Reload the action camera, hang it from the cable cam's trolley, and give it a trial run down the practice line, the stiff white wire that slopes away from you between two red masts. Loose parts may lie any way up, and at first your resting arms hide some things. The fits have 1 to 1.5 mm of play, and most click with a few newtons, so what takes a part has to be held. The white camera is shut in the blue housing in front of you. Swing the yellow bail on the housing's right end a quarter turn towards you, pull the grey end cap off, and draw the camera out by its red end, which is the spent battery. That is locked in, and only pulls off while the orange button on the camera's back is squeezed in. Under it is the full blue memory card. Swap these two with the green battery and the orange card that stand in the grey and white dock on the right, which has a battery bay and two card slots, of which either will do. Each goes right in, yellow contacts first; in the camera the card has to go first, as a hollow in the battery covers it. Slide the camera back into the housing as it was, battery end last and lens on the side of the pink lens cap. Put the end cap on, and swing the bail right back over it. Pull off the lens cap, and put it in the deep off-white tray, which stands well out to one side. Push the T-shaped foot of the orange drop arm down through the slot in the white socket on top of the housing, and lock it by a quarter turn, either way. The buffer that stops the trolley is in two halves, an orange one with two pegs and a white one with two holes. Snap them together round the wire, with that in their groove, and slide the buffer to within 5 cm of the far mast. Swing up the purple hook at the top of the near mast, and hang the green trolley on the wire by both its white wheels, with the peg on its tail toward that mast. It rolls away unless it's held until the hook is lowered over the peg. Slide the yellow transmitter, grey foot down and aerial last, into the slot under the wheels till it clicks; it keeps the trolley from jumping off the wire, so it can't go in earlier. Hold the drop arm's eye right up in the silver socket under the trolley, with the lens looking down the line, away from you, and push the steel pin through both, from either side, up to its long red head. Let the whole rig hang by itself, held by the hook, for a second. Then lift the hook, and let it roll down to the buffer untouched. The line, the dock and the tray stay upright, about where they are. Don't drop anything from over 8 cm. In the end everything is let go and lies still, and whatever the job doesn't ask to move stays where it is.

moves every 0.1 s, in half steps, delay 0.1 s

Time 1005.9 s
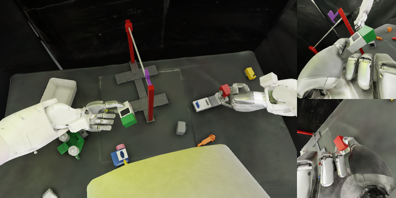C565 R578675342468549581593501537026e626591258 L478654313596473504527595488025e410585249

R500508500
R498506500
R500506500
R500506500
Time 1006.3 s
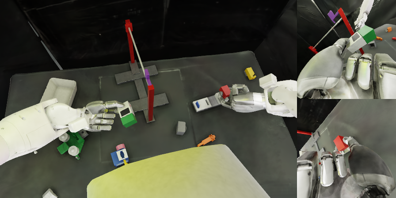C565 R579676342468549581593501537026e625592258 L478654313596473504527595488025e410585249

R500506500e504514493
R500506500e504516491
R503510497
R502508498
